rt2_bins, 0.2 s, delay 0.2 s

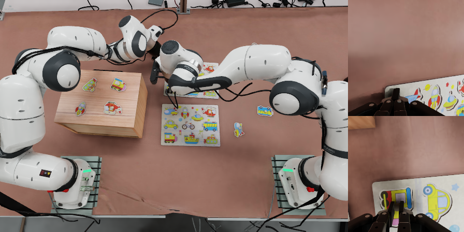R 445 67 19, 0 1 -100, 99 -17 0, 12. L 615 88 20, -1 -51 -86, -1 -86 51, 0. Camera -52 39 1041, 31 2 -95, 0 -100 -2

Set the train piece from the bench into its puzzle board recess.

0 128 128 128 128 128 128 171 128 128 128 128 128 128 255
